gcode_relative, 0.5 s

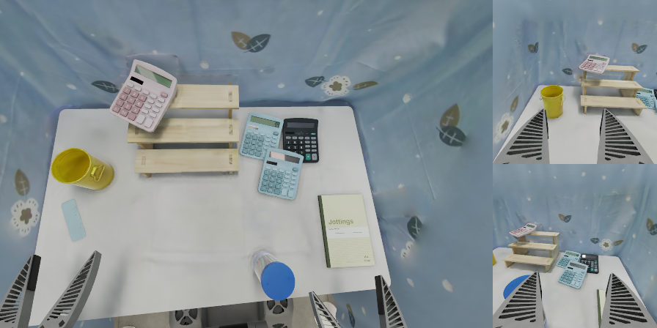R 265 -209 251, 94 10 -34, 11 -99 0, 119. L 351 300 221, 91 -3 -42, -2 -100 4, 97. Camera 393 -4 663, 27 -9 -96, -7 -99 8

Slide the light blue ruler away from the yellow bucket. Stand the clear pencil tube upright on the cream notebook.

T1 G91 G1 X-28.7 Y51.4 Z-23.4 A0.1 B-2.8 C6.6 S112.6
T2 G91 G1 X15.8 Y23.1 Z-25.3 A10.8 B2.2 C-7.2 S81.3
